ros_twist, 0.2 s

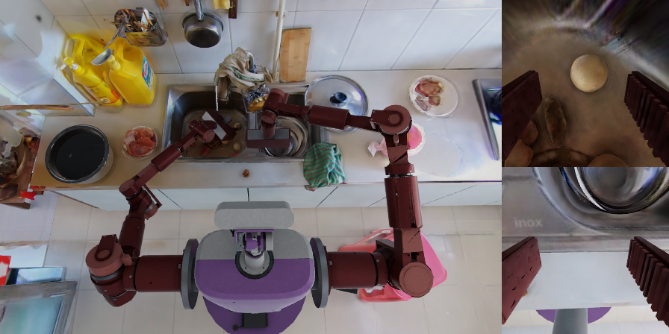R 470 -65 86, 4 -4 -100, -2 -100 4, 58. L 693 99 -134, 39 -47 -79, -77 -63 0, 55. Camera 12 2 1221, 32 0 -95, -2 -100 -1

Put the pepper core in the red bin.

right_twist: {linear: {x: -0.222, y: 0.265, z: -0.073}, angular: {x: 0.13, y: 0.14, z: -0.02}}
right_gripper: {position: 0.057}
left_twist: {linear: {x: 0.000, y: 0.000, z: 0.000}, angular: {x: 0.00, y: 0.00, z: 0.00}}
left_gripper: {position: 0.056}
